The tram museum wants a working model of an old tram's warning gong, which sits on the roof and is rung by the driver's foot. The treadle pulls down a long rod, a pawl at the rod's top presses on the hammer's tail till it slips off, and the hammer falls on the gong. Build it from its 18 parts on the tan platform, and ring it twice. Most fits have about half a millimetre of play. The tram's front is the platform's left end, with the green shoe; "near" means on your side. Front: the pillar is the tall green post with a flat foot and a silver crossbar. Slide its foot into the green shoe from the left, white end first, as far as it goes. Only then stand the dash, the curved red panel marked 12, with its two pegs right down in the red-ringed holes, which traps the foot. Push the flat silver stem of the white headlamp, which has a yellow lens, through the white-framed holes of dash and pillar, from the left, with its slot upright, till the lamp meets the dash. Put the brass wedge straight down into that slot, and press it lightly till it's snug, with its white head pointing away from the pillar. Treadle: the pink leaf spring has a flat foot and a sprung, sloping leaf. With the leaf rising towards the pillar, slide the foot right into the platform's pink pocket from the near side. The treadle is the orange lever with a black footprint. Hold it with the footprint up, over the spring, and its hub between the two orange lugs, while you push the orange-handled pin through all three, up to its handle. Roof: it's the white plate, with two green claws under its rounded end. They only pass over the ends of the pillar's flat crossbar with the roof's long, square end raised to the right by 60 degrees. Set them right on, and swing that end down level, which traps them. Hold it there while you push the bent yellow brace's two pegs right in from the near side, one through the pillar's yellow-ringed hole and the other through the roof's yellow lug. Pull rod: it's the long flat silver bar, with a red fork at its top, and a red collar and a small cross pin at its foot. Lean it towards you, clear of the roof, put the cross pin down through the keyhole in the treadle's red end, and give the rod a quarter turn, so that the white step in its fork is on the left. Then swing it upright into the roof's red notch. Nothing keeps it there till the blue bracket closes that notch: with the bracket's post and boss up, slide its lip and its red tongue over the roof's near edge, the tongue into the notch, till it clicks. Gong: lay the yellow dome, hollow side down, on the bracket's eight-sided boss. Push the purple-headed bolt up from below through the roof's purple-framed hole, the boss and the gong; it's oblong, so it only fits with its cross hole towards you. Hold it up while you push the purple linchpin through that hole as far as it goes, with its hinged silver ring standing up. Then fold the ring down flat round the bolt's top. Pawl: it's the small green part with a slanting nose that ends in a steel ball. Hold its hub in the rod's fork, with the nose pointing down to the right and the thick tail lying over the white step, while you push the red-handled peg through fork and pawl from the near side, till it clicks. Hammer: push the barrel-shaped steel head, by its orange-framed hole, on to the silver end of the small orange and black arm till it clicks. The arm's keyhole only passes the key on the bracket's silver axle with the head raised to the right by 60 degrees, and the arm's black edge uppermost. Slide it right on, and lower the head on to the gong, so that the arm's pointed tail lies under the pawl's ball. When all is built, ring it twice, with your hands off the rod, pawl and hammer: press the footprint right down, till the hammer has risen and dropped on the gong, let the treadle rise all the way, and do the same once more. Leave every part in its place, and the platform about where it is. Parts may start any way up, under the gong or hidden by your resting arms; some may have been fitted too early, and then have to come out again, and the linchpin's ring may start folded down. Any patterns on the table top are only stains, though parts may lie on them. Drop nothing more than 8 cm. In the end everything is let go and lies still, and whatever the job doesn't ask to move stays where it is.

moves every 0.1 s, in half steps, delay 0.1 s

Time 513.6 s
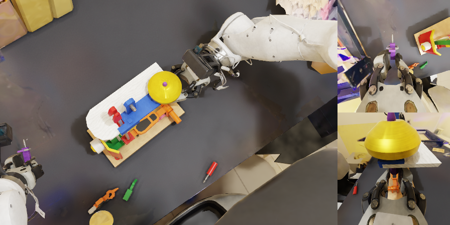C575 R497712313422510438438502578022e589650315 L422708277488587548597500524012e430594193

R501486498
R500488500
R498492499
hold
